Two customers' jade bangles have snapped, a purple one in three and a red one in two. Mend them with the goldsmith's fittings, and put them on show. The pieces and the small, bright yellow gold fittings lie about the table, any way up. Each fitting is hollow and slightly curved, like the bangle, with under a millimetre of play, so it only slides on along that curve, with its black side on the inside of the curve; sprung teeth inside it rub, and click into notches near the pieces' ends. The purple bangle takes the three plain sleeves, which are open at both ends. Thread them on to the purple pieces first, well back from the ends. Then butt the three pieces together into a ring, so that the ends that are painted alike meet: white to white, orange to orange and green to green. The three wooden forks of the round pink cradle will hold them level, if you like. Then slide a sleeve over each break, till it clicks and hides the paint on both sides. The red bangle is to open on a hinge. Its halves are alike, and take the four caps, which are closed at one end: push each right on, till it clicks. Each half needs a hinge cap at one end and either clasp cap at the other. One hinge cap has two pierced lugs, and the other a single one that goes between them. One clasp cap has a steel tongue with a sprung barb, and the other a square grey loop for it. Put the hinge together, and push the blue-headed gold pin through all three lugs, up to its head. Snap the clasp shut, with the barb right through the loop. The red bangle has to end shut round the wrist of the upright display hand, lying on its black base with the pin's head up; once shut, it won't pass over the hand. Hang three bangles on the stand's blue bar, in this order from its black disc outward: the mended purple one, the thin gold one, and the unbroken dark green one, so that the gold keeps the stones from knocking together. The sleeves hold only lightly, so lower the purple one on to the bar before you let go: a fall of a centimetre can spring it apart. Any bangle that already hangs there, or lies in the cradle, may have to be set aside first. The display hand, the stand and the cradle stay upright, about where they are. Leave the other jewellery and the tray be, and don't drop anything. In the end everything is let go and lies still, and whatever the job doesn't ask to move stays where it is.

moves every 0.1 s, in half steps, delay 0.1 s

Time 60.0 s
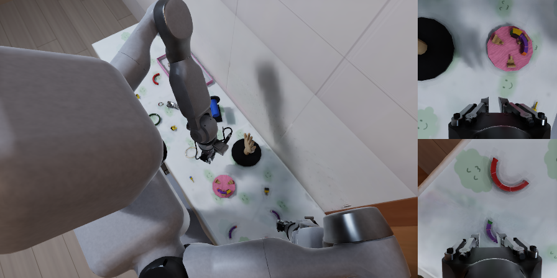C568 R582766262504597525401500514029e568604244 L500758337505599489448493415017e467611389

L362500696499462526500e376442536
L351492660493462523500e377454526
L352488616489464522500e386466518
L371488579488468516500e403478511
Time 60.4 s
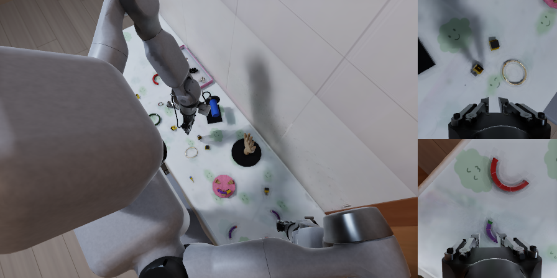C568 R582766262504597525401500514029e568604244 L470757367490598482474480406017e445601395

L401490547490474512500e424486505
L441494526493484508500e453494502
L477498514499494502500e482496500
L495498509
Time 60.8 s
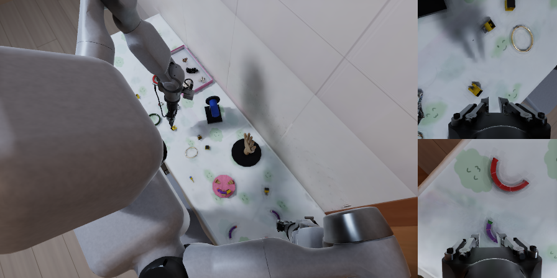C568 R582766262504597525401500514029e568604244 L457756373487596475486474405017e434599396

L499498504
hold
hold
L493504520502496501500e493504502
L474518567507486504500e474512506
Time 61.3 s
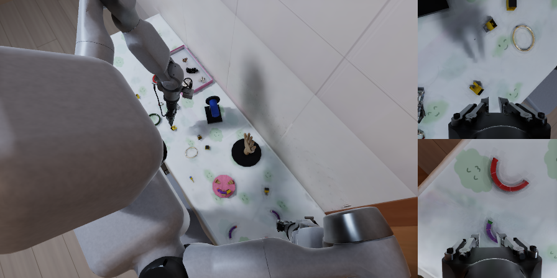C568 R582766262504597525401500514029e568604244 L456756374487596475487474404017e431600397

L440532628515472507500e450526509
L396540669521462513500e430534511
L355542686524456515500e420540507
L324534676524456518500e416542502
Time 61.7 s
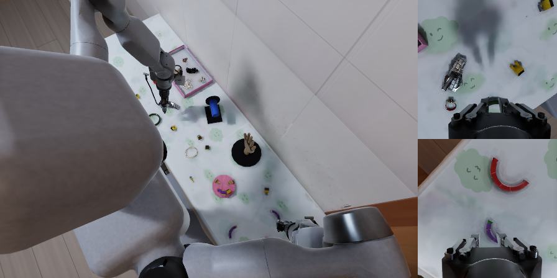C568 R582766262504597525401500514029e568604244 L439763403485598484512486402017e420605398

L311524648521458521500e422540499
L335514608516466519500e437534496
L388506565509480511500e461520496
L452502528505492504500e486508498
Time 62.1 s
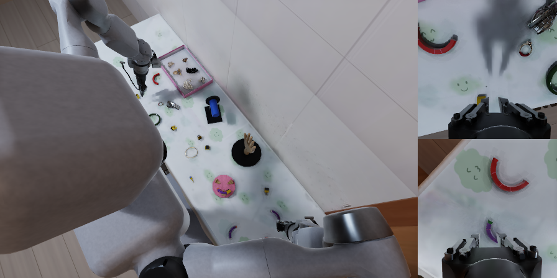C568 R582766262504597525401500514029e568604244 L407766426476597490535499406017e409611398

L488500508
L499500504
L499500504
L499500504
L499498504
L499498504
hold
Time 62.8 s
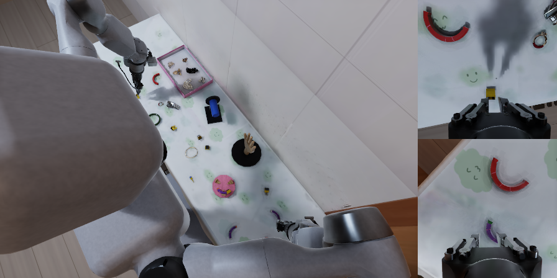C568 R582766262504597525401500514029e568604244 L406766426476597491536500407017e407612398

hold
hold
R500510503500500500493 L496510502500500500519
R500520506500500500493 L493522502500500500519
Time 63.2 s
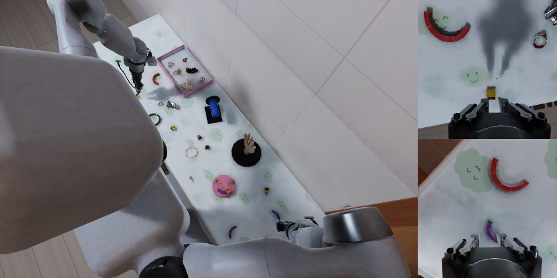C568 R582767262504597525401500514028e568605244 L405767427476597491536500407022e407613398

R500524506500500500495 L493526499500500500514
R503520505 L494522498
R503516505 L496516499
R503510503 L497510500
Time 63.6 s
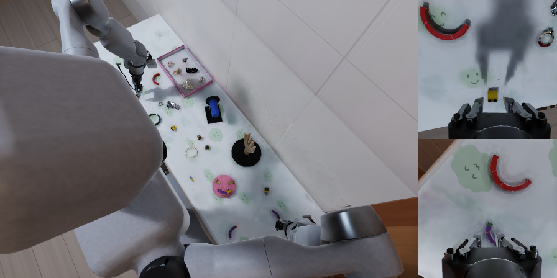C568 R582771263503597526401500514023e569608245 L404771426476597491536500407035e408615399

R502508501 L497508500
R502508501 L500510500
R502510501 L498510499
R502510501 L498510499
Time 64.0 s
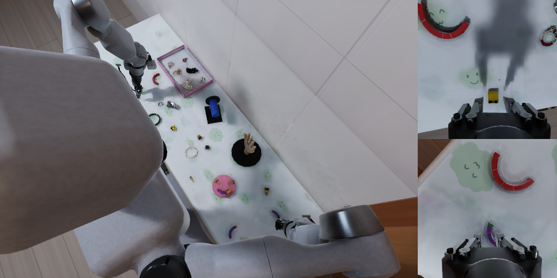C568 R582773263503597526401500514023e569610245 L403773426476597491536500407035e409617399

R502510504 L500510500
R500508503 L500508500
R502504501 L502504501
L503502503
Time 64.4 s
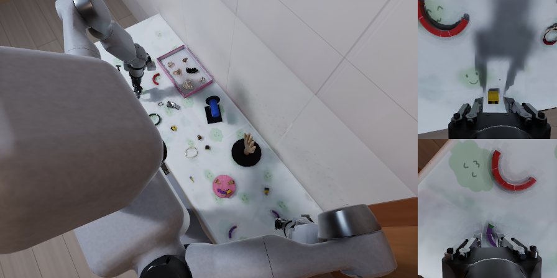C568 R582775264504597525401500514023e569612246 L402774426476597491536500407035e409618399

L503500503
L504500501
L504500501
hold
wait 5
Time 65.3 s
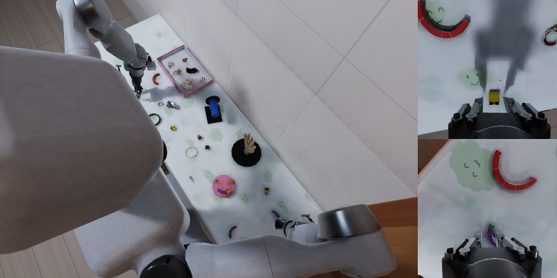C568 R583775264504597526401500514023e569612246 L403774426476597491536500407035e409618399

hold
hold
R500500500500498500477 L500500500500500500465
R500500500500498500477 L500500500500500500465
R500500497500500500487 L500500500500500500476
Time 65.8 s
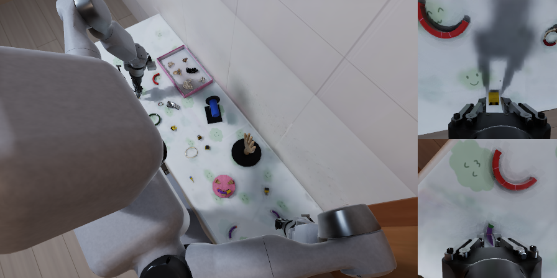C568 R583775264503597526401500513009e569612246 L403774426476597491536500407018e409618399

R500500497500500500492 L500500500500500500482
R500500497500500500492 L500500500500500500482
R500500497500500500492 L500500500500500500482
R500486497 L501470498
R500472497 L501444498
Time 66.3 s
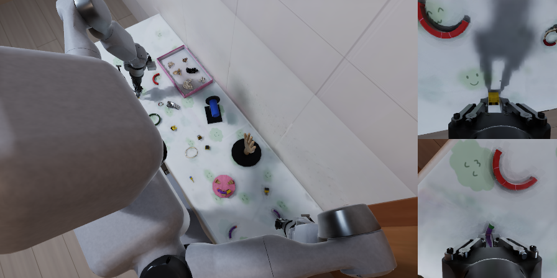C568 R582774264503597526401500513009e569610246 L403772427476597491536500407018e408616399

R501470498 L505444497
R500458497 L517456486
R500440494 L528464480
R503458497 L530478484
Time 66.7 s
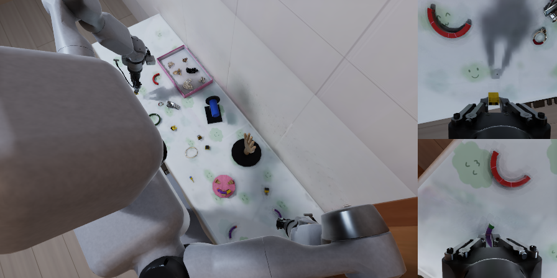C568 R582765264503597526401500513009e568605245 L406762425476597491536500407018e406609397

R500488497 L518490489e526482501
R498500496 L508496491e529486504
L501496493
L501498490
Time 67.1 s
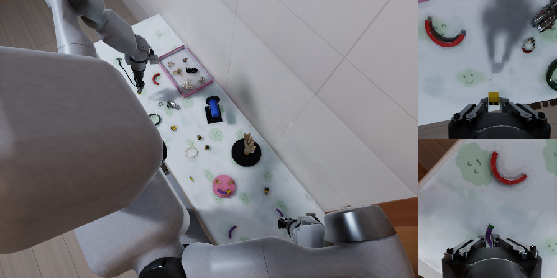C568 R582763264503597526401500513009e567601244 L410760424477597491536500407018e409606397

L504498490
L507496492
L504498495e514492502
Le514494502
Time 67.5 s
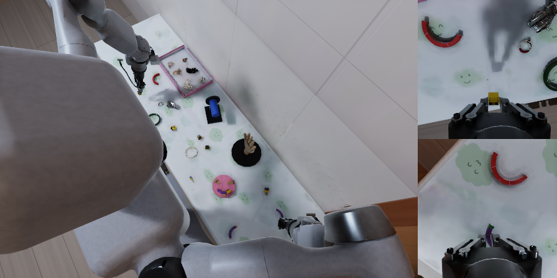C568 R583763264503597526401500513009e567601244 L411760423477597491536500407018e410605397

L494500498
L494500495
L495500496
hold
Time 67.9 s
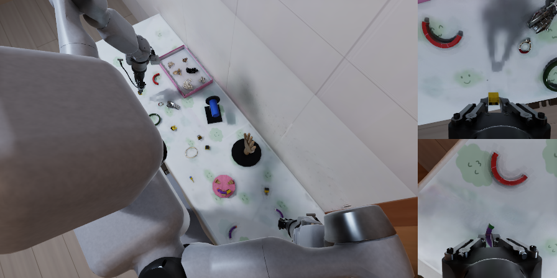C568 R583763264503597526401500513009e567601244 L410760423476597491536500407018e411604397

hold
R492500509502502501492e501500496
R473498535503506505492e502498486
R447492573509512511492e504498471
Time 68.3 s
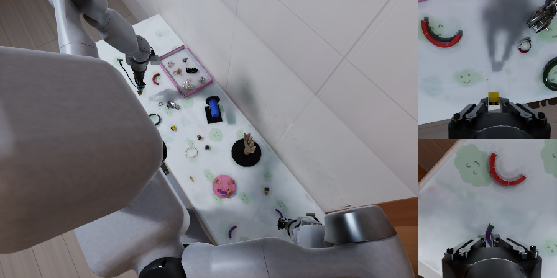C568 R580763266502597525401498515009e567601242 L410760423476597491536500407018e411604397

R424478609515514516492e504496459
R404460629518516519492e504496450
R393436645519514521492e503496444
R384414649519510524492e503498439
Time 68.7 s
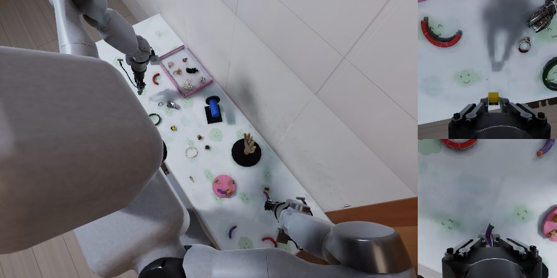C568 R562756289493593535405483525009e567600233 L410760423476597491536500407018e411604397

R390394643520506523492e500500439
R395382624520500520492e499500441
R408380603518496516492e497502445
R425390578515496513492e495502454
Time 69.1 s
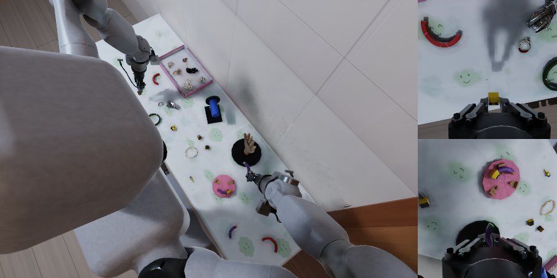C568 R541734314480586546409467524009e567600222 L410760423476597491536500407018e411604397

R444412555511496509492e496502465
R467446532507496504492e497502479
R487476515e499502492
R499494504
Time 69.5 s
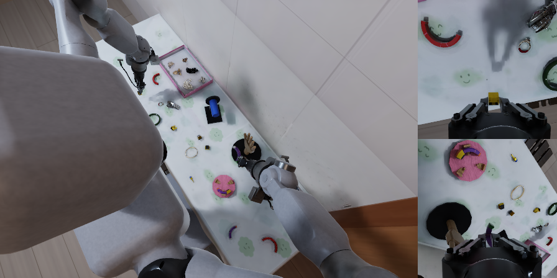C568 R533722321475583550410461519009e567601217 L410760423476597491536500407018e411604397

R503498503
R503498503
R503498503
R503498503
R503498503
hold
L515504489498498496490e500500500
L556514453492496485490e504502501
L614522405481494470490e513504503
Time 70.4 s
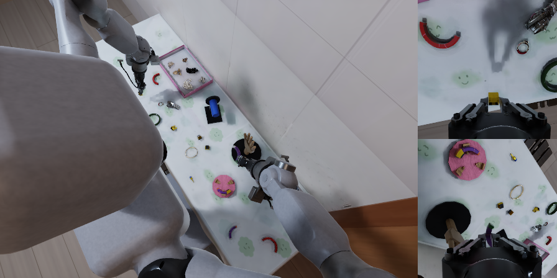C568 R533722321476583551410462519009e567601216 L415761419481598489537497407018e412605397

L663520358473490458490e520506504
L697506324467486450490e526508507
L718480297461482445490e530510508
L724450287459478443490e533512508
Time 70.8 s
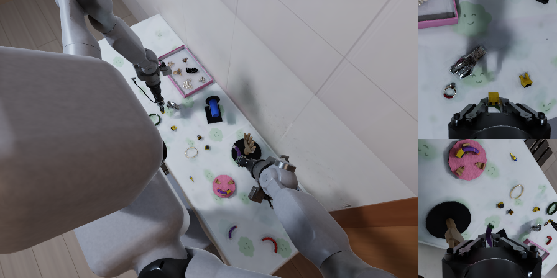C568 R533722321476583551410462519009e567601216 L455762387519593467540462417018e416606398

L716422287456474446490e535514509
L698398299454470449490e536518507
L672384323457466455490e536520507
L639384348462466464490e533520505
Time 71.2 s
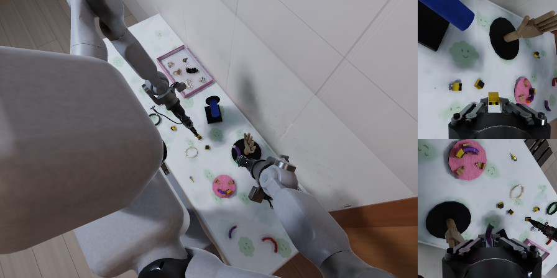C568 R533722321476583551410462519009e567601216 L498742349561565454536426443018e423609399

L607390373465468473490e530520505
L579402399470472479490e527518505
L556424424476478488490e523516504
L536444446482484493490e517514502
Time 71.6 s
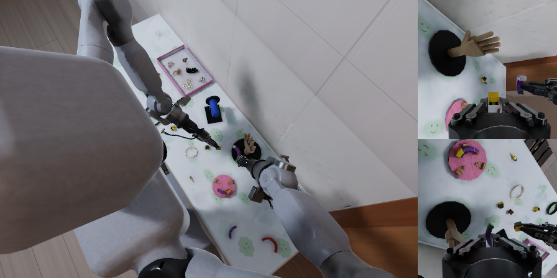C568 R533722321476583551410462519009e567601216 L516723330579545459533412467018e428612400

L519466466490490494490e511508502
L506486484495498496490e507506501
L501498493
hold
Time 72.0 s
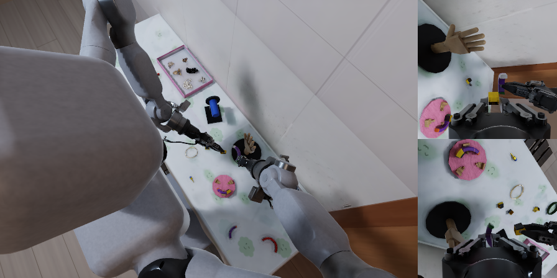C568 R533722321476583551410462519009e567601216 L518719326582541460532409473018e430614400

hold
hold
hold
hold
hold
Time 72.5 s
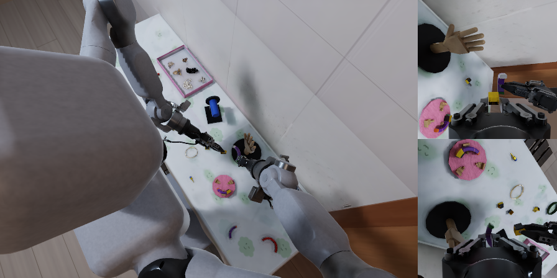C568 R533722321476583551410462519009e567601216 L518719326582541460532409472018e429613400

hold
L508490509499502502490
L514482517497504503490
L520478528e450484496
L519478530500502503490e442494497
L520482520
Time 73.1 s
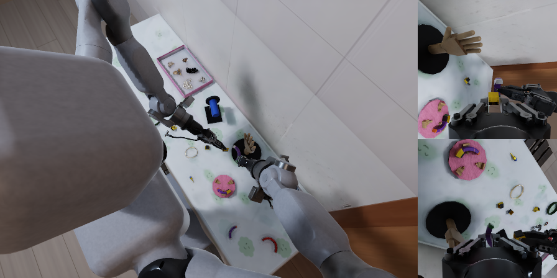C568 R533722321476583551410462519009e567601216 L521716329579543456534410474018e425611400

L519488514
L510498506e477514502
L510498506500502500490e472518502
L510496506
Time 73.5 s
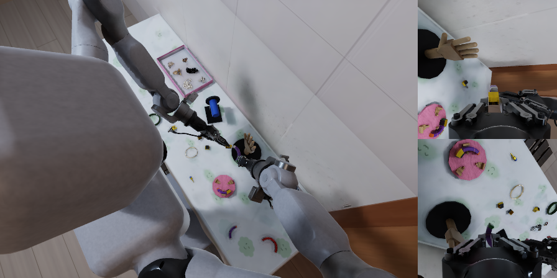C568 R533722321476583551410462519009e567601216 L523714330579542456533410473018e420611400

L508498507
hold
Le486508501
Le486508501
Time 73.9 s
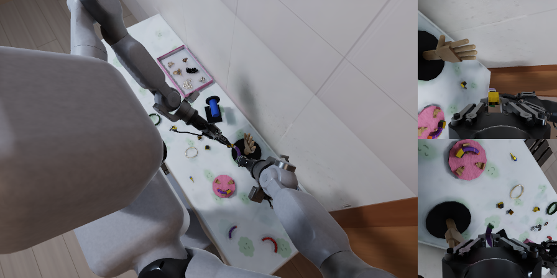C568 R533722321476583551410462519009e567601216 L524714331579542456533410473018e419612400

hold
hold
hold
L504502501500502503490
L507502501500504503490
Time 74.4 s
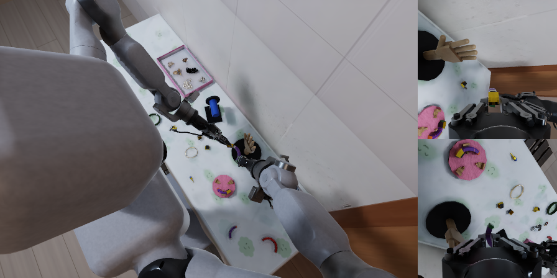C568 R533722321476583551410462519009e567601216 L524714331578543455534410473018e418613400

L511500502
L509500502e489514501
L507502498e483520501
L506502500
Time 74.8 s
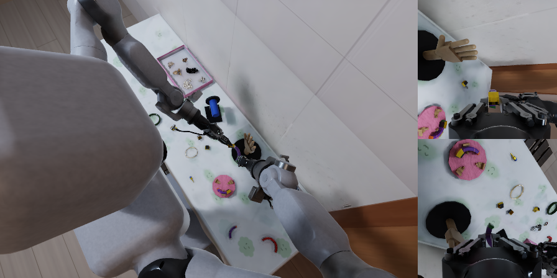C568 R533722321476583551410462519009e567601216 L526715331578543454534410472018e418614400

L504502498
L506502500
L506502500e492514501
L506502500e487516499
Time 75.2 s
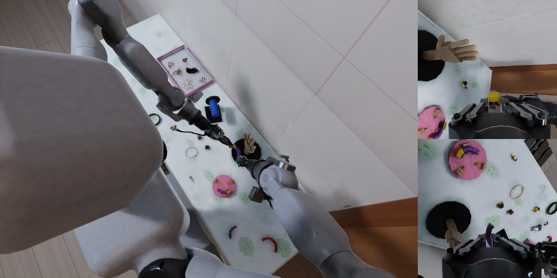C568 R533722321476583551410462519009e567601216 L527715330578543454534410472018e417616400

L504500501
hold
hold
hold
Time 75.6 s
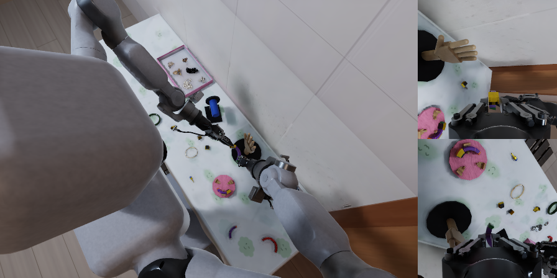C568 R534722321476583551410462520009e567601216 L527715330578543454534410472018e417617400

hold
L506502500496512505490
L507504498491522508490
R499496504 L510500504495516503490
R500498503 L509502502495518503490
L508502497491526508490e537504503
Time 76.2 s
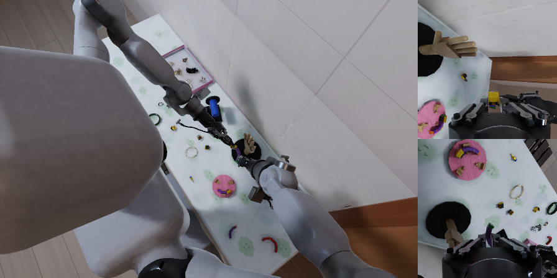C568 R533722321476583550410462519009e567601216 L528716330568543441534410473018e423616401

L513504498489530509490e551506502
L513504498491530508490
L510504498495518503490
L510502498493516505490
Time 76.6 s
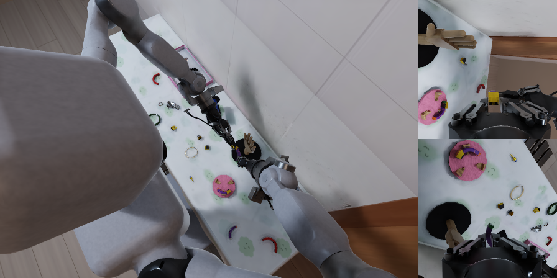C568 R533722321476583551410462520009e567601216 L530717330554543427534410473018e432617401

L505504494489526509490
L508504497496518505490
L507502498e525492495
Le513492498
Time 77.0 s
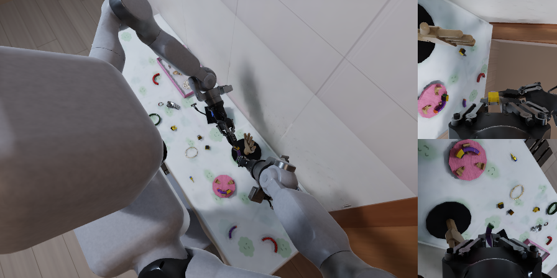C568 R533722321476583551410462519009e567601216 L531717329544541420534410473018e440617400

hold
hold
hold
L500500497498500499514
L498500499498500499512
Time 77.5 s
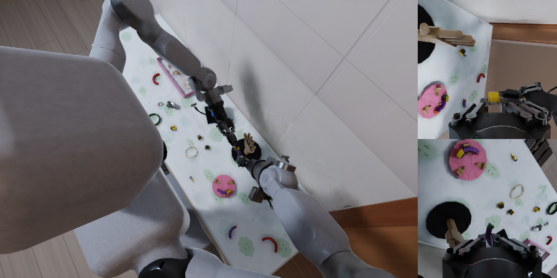C568 R533722321476583551410462519009e567601216 L531717329544541420534410473019e441616400

L498500499499500502510
hold
hold
hold
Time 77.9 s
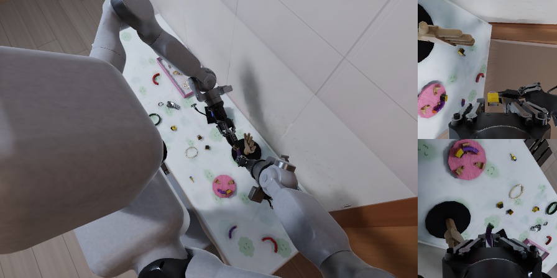C568 R533722322476583551410462519009e567601216 L531717329544541420535410473029e441616400

hold
L494496510
L490490521
L489490525
L492492522e508474494
L493494518e518470492
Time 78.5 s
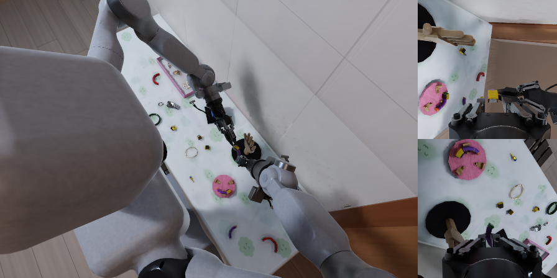C568 R533722322476583551410462519009e567601216 L529715332544540420534410474029e439614400

L495498512
L496498510
L495496509
L495496512e519476493
